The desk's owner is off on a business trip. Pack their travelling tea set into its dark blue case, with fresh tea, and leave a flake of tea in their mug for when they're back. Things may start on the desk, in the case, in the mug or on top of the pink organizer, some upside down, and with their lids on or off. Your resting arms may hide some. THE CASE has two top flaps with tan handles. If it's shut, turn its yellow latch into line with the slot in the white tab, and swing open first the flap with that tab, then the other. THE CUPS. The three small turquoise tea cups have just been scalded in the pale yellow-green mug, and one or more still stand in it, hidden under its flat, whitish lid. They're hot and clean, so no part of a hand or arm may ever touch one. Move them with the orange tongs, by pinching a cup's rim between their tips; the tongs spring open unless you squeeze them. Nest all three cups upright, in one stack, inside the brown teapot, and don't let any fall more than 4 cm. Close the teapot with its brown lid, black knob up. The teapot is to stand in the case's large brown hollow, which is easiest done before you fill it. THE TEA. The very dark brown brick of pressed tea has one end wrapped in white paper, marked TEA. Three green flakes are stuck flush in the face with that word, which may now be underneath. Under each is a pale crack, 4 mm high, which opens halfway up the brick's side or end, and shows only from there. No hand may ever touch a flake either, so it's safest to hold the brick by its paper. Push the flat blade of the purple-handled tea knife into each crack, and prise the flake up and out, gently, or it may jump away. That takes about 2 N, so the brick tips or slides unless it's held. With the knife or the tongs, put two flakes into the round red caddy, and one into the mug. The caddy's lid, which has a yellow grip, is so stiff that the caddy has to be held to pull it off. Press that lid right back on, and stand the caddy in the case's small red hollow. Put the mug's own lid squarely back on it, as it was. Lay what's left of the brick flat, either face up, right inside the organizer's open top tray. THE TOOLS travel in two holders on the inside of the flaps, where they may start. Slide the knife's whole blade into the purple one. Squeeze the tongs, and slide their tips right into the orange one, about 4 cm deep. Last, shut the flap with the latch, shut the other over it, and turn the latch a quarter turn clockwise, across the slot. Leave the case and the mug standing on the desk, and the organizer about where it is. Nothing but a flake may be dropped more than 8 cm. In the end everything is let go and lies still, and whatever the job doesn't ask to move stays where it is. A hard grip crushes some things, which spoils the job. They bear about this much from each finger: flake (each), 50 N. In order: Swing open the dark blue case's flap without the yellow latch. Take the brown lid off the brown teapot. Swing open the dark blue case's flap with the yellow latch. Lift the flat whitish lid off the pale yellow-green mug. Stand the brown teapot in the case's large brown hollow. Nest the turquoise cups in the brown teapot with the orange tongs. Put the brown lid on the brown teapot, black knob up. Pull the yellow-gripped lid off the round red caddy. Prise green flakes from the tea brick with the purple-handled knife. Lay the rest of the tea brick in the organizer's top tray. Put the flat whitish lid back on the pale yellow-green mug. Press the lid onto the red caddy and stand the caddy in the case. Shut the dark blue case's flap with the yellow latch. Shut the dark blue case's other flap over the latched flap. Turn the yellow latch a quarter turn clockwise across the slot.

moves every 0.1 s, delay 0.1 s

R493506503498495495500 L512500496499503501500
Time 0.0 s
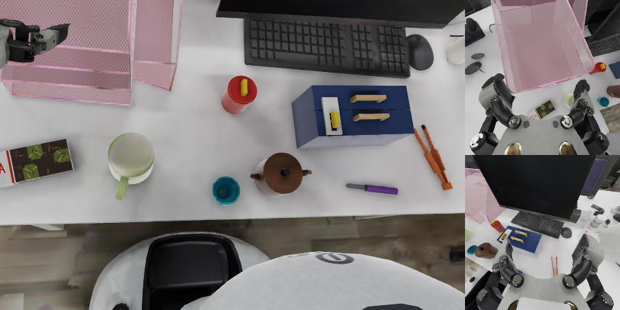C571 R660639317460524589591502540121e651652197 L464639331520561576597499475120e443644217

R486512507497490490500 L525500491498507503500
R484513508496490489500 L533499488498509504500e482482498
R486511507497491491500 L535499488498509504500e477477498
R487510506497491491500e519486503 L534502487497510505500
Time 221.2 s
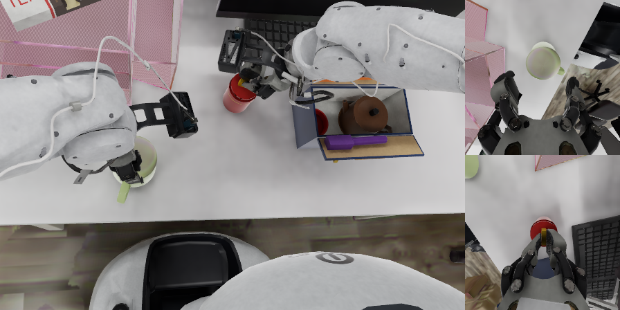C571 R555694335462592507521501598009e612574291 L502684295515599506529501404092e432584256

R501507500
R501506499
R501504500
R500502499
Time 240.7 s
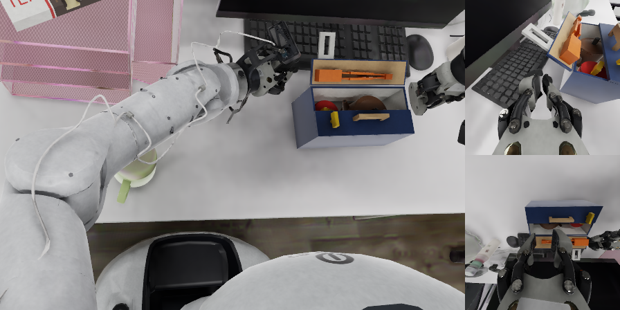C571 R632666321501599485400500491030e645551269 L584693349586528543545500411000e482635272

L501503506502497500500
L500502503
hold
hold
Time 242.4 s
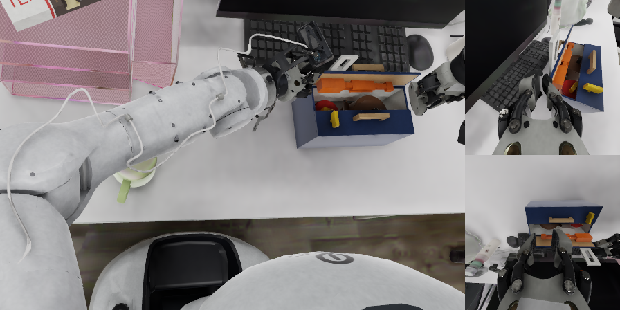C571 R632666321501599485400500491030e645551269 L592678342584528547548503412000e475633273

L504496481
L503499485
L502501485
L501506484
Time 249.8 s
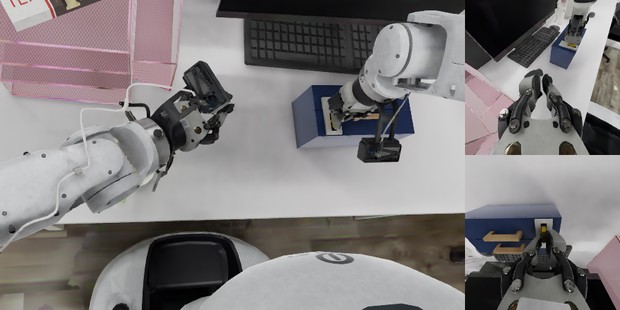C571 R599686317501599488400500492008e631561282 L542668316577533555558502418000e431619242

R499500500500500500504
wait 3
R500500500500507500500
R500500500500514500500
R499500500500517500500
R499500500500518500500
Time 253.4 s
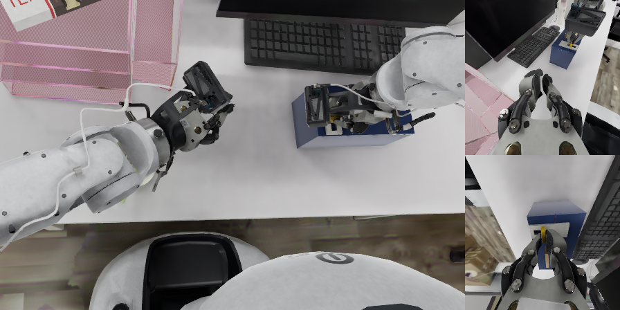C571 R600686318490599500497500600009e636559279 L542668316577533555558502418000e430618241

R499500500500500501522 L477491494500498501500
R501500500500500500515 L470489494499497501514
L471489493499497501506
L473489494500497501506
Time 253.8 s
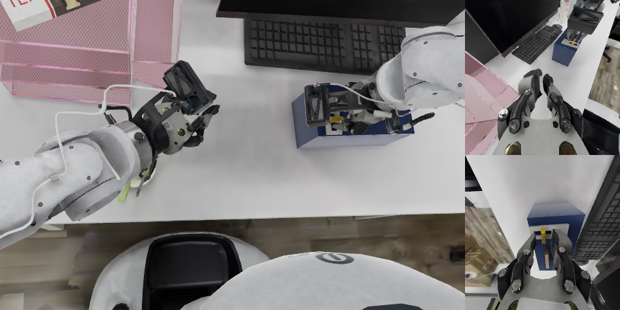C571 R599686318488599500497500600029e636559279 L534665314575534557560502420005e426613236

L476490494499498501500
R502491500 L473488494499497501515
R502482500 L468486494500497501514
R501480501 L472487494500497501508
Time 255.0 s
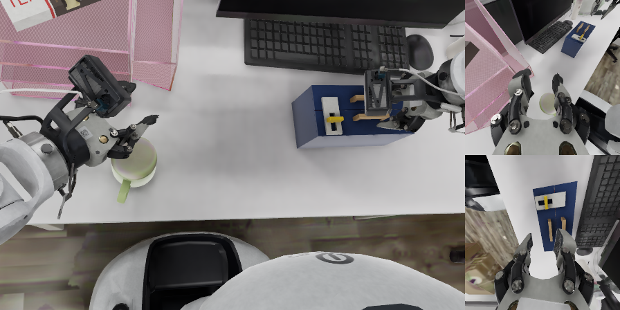C571 R614667316477597501505500600046e655552261 L505652307567539563568501427041e420587213

R528479497501506508506 L471487495500497501508
R527479498502506507507 L473487495500497501507
R526479499502505507507 L475487495500497501506
R515487500501503504500 L485492498e505483492
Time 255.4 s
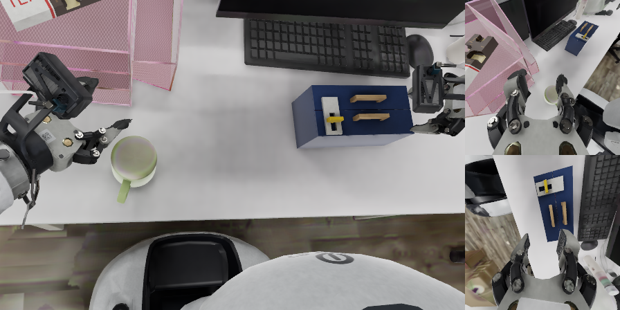C571 R625659314467594503511501599057e665554249 L494648304564540565571501430055e422578205

R505495502 L485492498500499501500e505483494
L482493495499499501500
L482494497
L485495497500498501500
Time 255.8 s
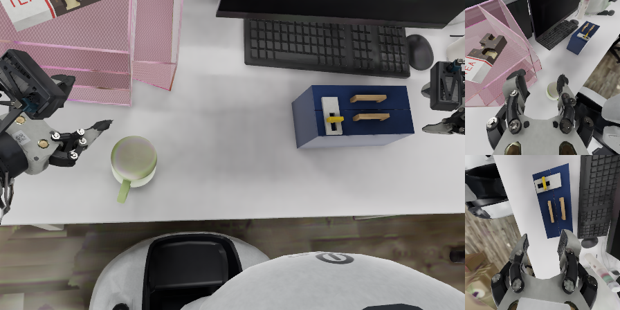C571 R627657314465594505513500599060e667554246 L488644303563541566572502431057e425572201

L487494497
Re494493502 L489495497
Re493492502 L491496499500499501500
L492497499
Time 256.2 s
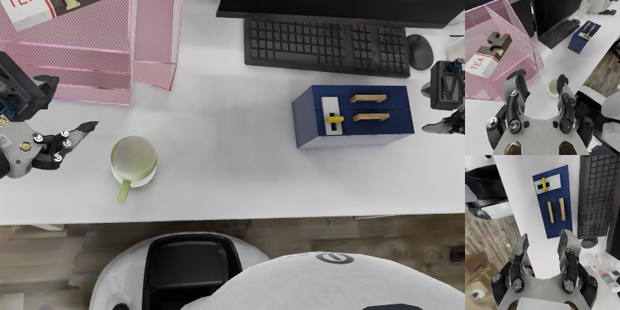C571 R627656314465594505513500599060e666553246 L484642301561542567573502432057e426569198

L493497499
L493496499500499500500
L492496499
Re492493502 L494497499
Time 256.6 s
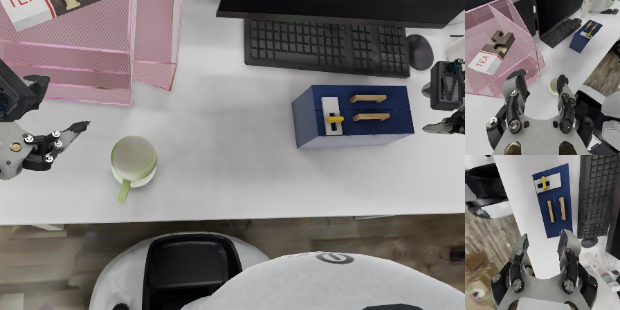C571 R627656314465594505513500599060e666553246 L481641301560542568574502433057e427567197

Re493493502 L496499500
L497499500
L498499500
hold
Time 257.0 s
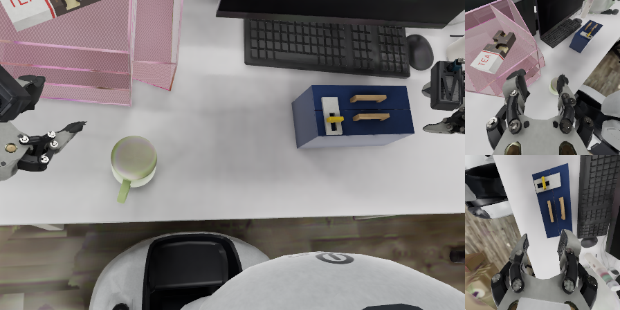C571 R627656314465594505513500599060e664551247 L480641301560542568574502433057e428566196

hold
hold
hold
hold
hold
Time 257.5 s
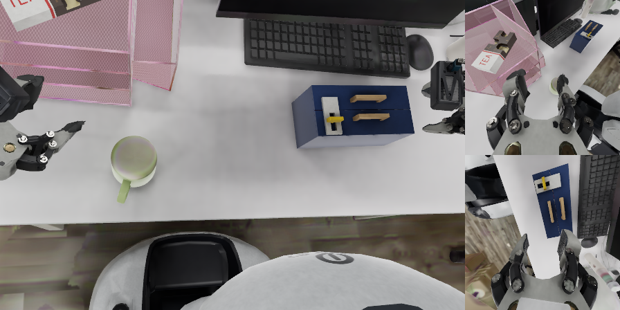C571 R627656314465594505513500599060e664551247 L480641301560542568574502433057e428566196

hold
hold
hold
hold
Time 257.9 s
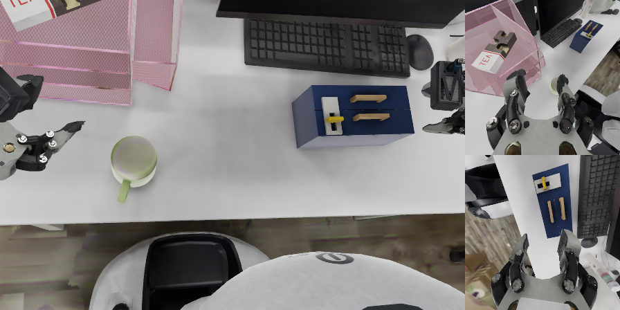C571 R627656314465594505513500599060e664551247 L480641301560542568574502433057e428566196

hold
hold
hold
hold
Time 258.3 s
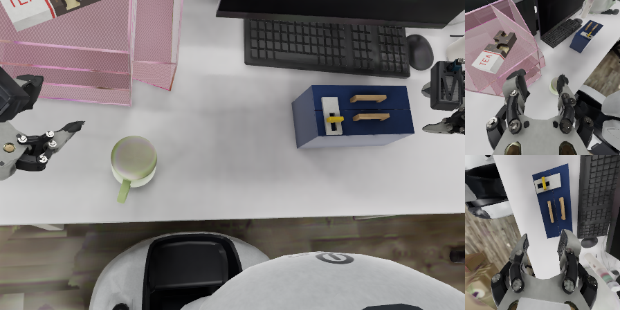C571 R627656314465594505513500599060e664551247 L480641301560542568574502433057e428566196

hold
hold
hold
hold
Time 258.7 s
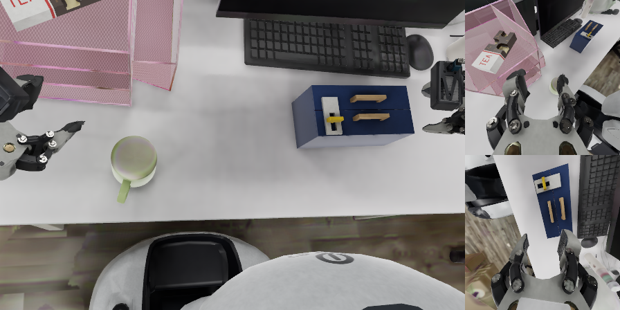C571 R627656314465594505513500599060e664551247 L480641301560542568574502433057e428566196

done
